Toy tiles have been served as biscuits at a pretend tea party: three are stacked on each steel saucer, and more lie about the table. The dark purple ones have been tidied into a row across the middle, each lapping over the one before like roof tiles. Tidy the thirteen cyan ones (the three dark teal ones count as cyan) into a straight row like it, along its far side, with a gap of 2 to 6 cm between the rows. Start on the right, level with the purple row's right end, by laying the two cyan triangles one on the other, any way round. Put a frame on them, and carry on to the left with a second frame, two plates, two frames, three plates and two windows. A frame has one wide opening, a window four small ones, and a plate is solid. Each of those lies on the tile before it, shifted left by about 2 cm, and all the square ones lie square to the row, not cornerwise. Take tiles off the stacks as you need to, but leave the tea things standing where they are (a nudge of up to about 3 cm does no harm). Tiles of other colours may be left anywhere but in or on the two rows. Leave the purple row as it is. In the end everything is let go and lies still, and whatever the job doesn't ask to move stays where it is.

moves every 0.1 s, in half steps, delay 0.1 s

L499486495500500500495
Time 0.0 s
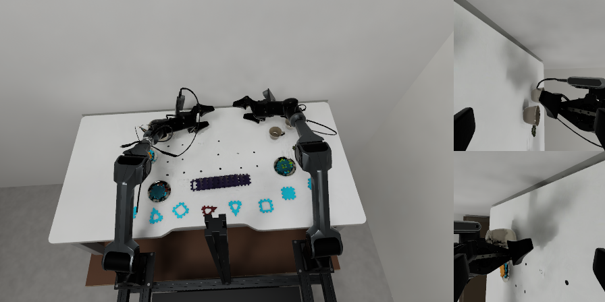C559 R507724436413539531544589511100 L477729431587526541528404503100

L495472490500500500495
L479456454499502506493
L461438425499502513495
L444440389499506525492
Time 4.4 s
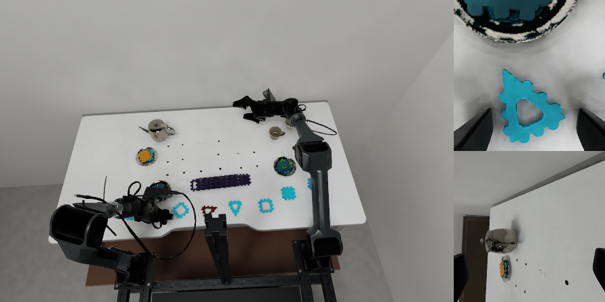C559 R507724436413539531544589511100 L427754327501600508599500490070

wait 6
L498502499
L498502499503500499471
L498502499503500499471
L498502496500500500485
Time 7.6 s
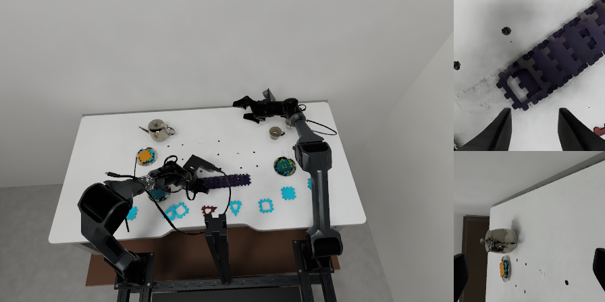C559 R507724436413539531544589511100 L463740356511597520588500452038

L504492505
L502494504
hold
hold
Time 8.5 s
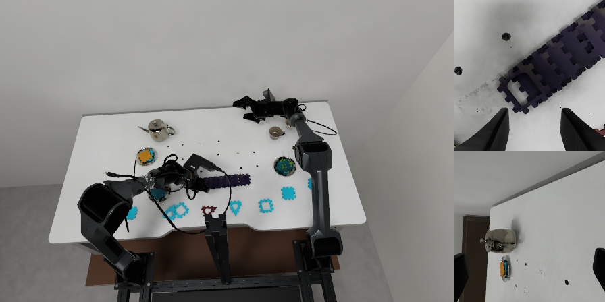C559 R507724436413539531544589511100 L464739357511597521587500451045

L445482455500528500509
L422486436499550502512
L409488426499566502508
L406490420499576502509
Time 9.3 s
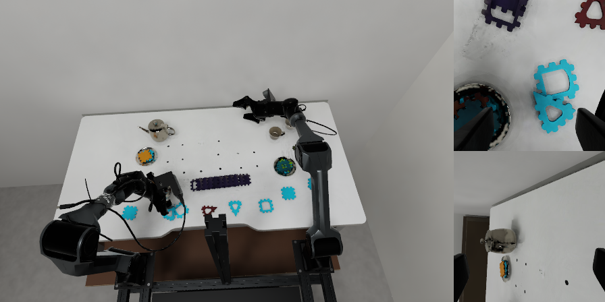C559 R507724436413539531544589511100 L438734339521597511543501410068

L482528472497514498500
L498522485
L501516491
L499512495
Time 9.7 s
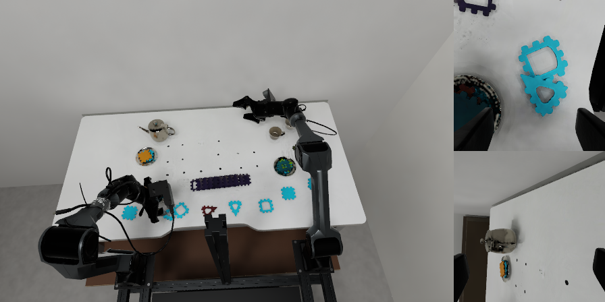C559 R507724436413539531544589511100 L435736335522597508532501405068

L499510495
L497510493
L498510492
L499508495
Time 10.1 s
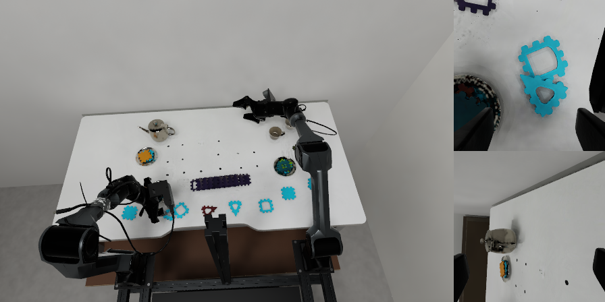C559 R507724436413539531544589511100 L435736335523597508532500405068

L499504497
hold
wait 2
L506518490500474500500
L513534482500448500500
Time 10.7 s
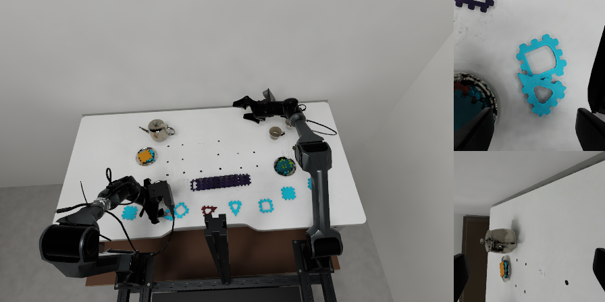C559 R507724436413539531544589511100 L435737334522597508535499406068

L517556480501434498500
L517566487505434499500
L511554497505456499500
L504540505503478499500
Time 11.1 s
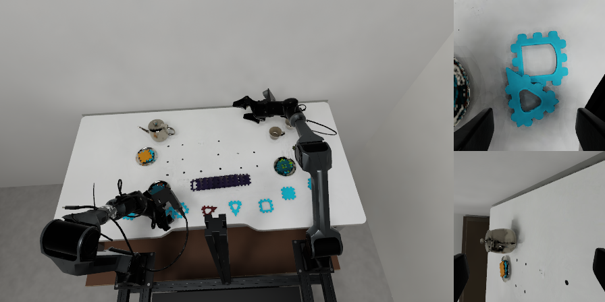C559 R507724436413539531544589511100 L438747330519597514562499422068

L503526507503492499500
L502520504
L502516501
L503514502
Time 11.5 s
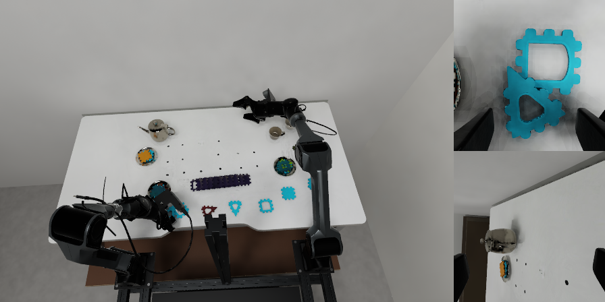C559 R507724436413539531544589511100 L438752330518597516568499427068

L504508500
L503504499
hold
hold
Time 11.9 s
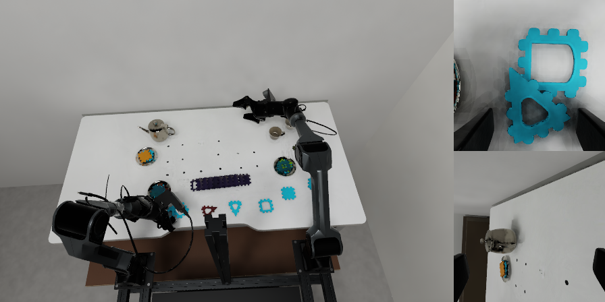C559 R507724436413539531544589511100 L438754330518597517569500427068

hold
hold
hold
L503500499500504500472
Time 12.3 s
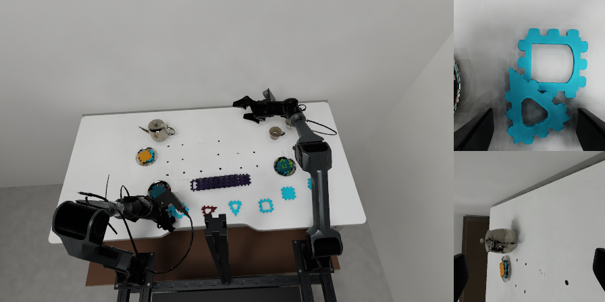C559 R507724436413539531544589511100 L438754330518597517569500427068

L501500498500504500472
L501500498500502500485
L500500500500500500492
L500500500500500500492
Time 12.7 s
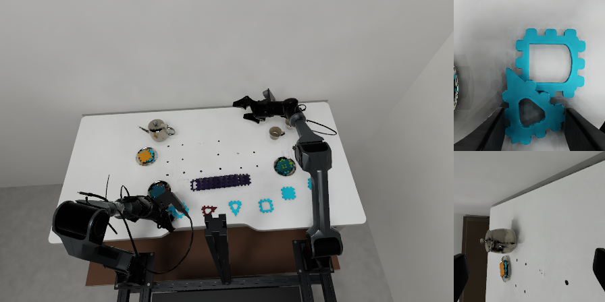C559 R507724436413539531544589511100 L438754330518597517568500426049

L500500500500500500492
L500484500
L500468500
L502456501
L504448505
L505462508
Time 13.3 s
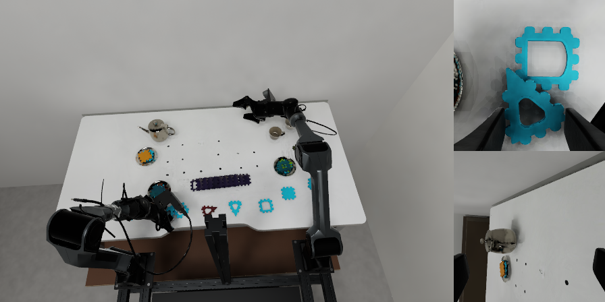C559 R507724436413539531544589511100 L437750329517597516567500426049

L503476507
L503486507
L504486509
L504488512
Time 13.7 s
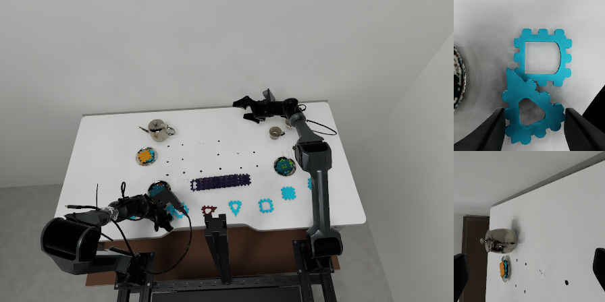C559 R507724436413539531544589511100 L438748329517597514567499426049

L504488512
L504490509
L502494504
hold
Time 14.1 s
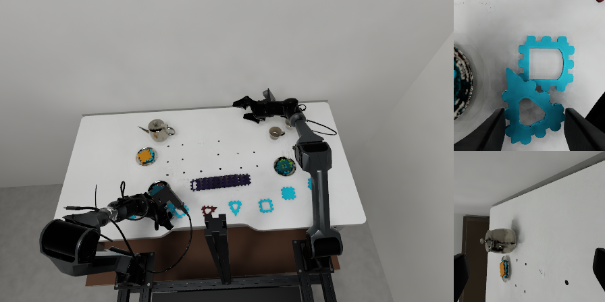C559 R507724436413539531544589511100 L438746330518597516568500426049

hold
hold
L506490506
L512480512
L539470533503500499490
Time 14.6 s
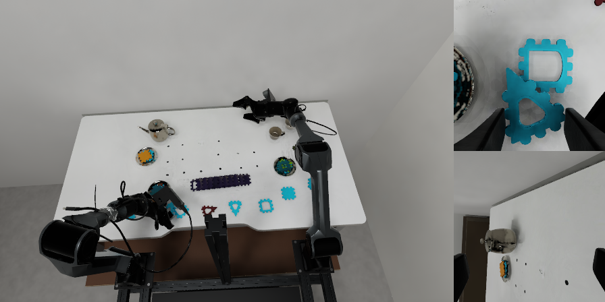C559 R507724436413539531544589511100 L439745331518597517568500426049

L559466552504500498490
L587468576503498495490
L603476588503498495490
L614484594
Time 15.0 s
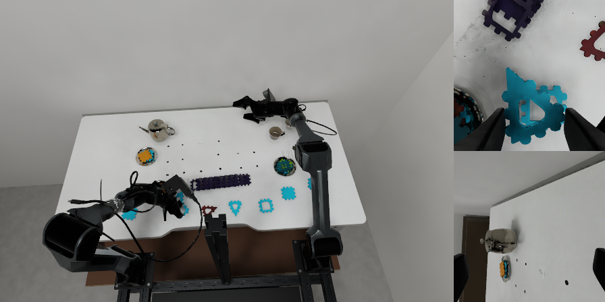C559 R507724436413539531544589511100 L450739341520596519567501425048

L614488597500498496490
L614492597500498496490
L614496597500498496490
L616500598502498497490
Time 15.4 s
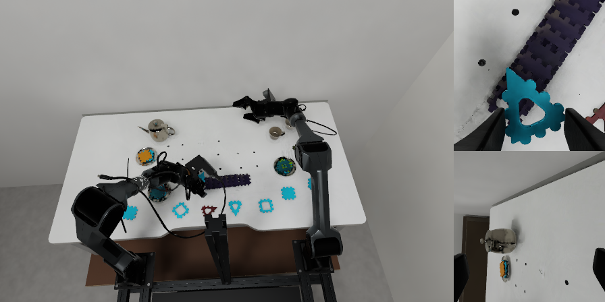C559 R507724436413539531544589511100 L470736358524595521567500426048

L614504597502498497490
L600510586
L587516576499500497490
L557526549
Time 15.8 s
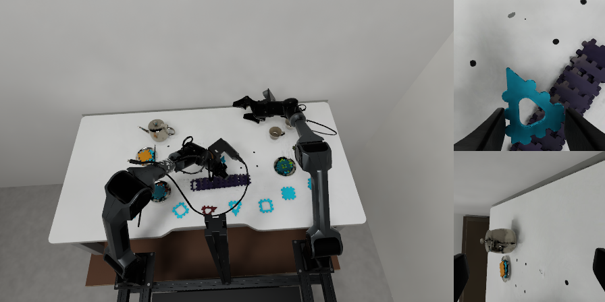C559 R507724436413539531544589511100 L489735375526594523567500426048

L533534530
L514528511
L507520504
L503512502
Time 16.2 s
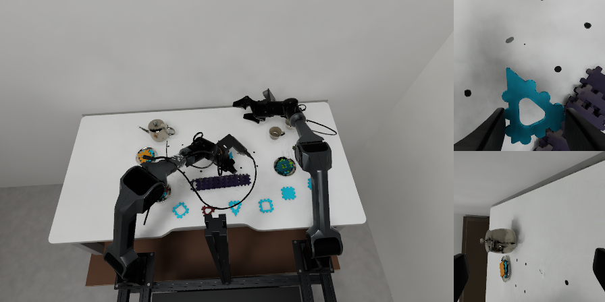C559 R507724436413539531544589511100 L494739380526594523567499426048

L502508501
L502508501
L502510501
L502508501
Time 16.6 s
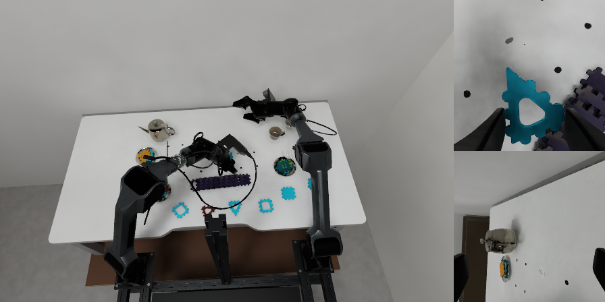C559 R507724436413539531544589511100 L495739380526594523567499426048

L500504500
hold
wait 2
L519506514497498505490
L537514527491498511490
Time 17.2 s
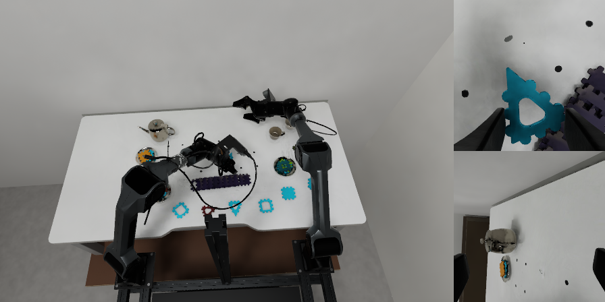C559 R507724436413539531544589511100 L495740380526594522567499426048

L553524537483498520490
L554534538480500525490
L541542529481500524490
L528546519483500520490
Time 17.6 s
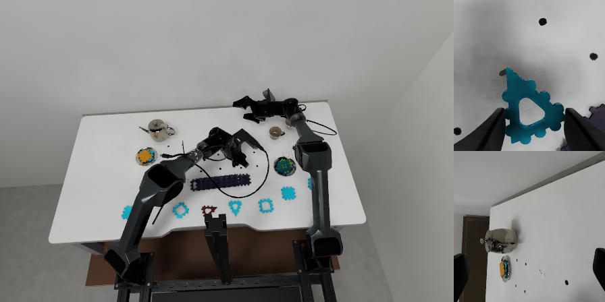C559 R507724436413539531544589511100 L505744388518597516568499427048

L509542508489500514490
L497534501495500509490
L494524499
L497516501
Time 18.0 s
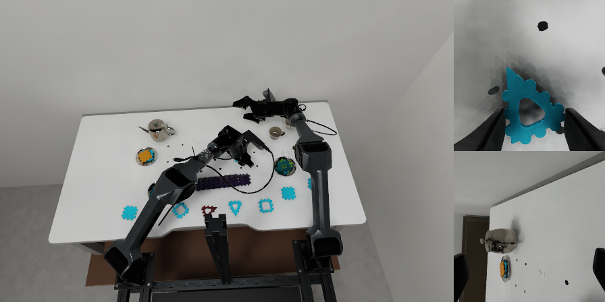C559 R507724436413539531544589511100 L508750389511599510568500427048

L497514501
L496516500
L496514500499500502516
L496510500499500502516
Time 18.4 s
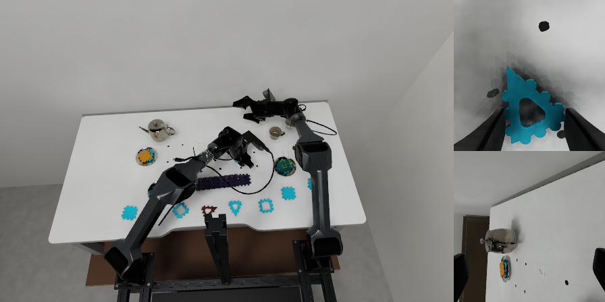C559 R507724436413539531544589511100 L508752390511599510568500427051

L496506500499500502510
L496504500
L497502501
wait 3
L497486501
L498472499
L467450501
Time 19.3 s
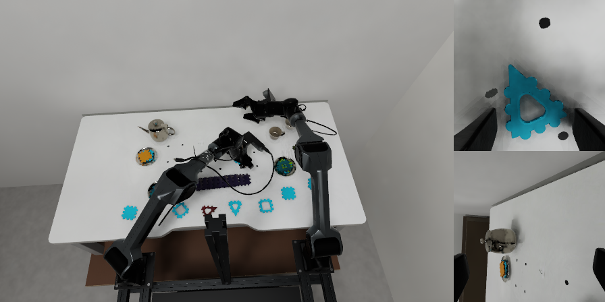C559 R507724436413539531544589511100 L508753389510599509568500427063

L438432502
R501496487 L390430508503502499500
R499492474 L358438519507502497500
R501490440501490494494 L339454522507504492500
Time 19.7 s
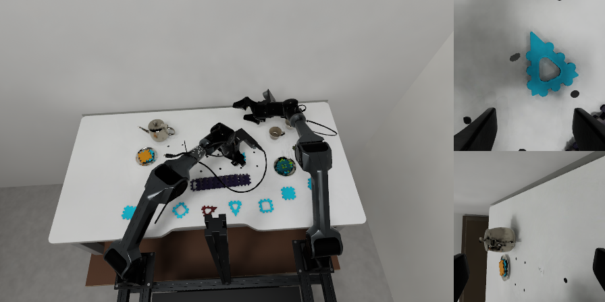C559 R507725435414540530545589510100 L496744388508599509567501426063

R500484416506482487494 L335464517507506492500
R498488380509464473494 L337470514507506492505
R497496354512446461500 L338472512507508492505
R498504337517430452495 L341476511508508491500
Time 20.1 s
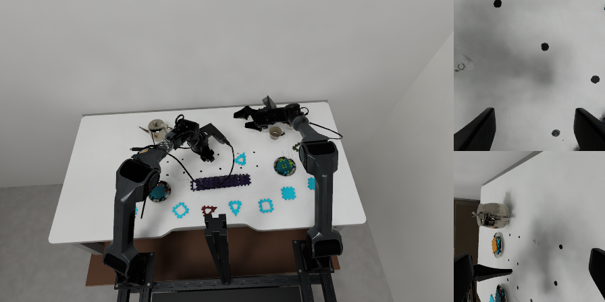C559 R508724420415548521551584515093 L467739391510599510566501425066

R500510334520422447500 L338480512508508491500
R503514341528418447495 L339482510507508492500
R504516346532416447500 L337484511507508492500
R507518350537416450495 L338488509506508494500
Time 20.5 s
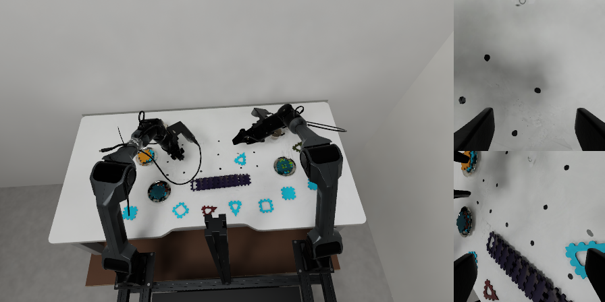C559 R507726393429570494559564549087 L439737393514598512563500423067

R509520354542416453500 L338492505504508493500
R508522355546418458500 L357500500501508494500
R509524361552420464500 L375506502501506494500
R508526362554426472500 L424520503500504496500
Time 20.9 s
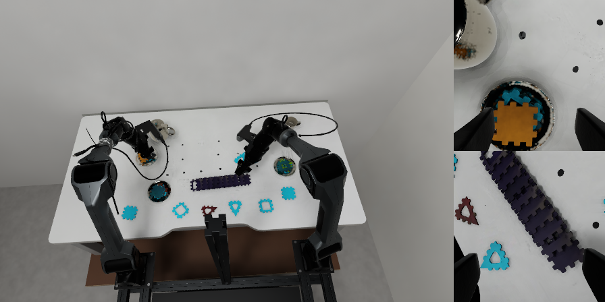C559 R507729366456588482539537585083 L411737395516598515561502421067

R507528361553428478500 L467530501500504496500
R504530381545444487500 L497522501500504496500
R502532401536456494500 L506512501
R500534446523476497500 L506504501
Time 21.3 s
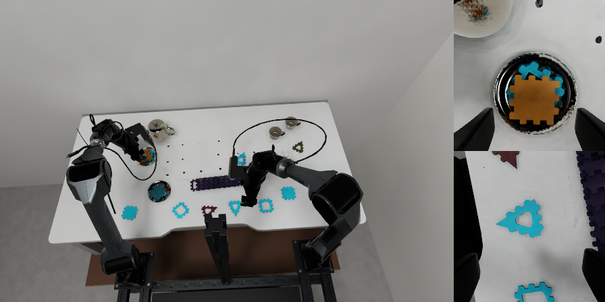C559 R508734341473596491505510599083 L404740394517597514560501420067

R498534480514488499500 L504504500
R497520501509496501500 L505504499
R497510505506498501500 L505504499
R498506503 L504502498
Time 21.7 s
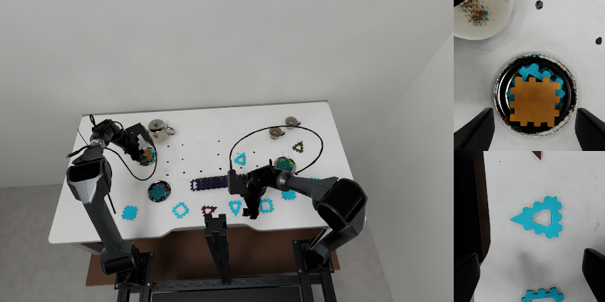C559 R508738336473596497497502600083 L404741394518597514560501420067

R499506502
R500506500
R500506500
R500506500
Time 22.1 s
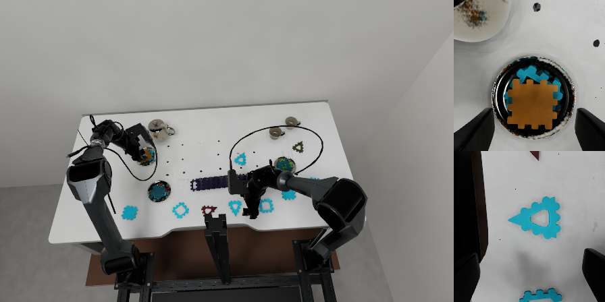C559 R508738336473596498497502600083 L405741394519597514560500420067

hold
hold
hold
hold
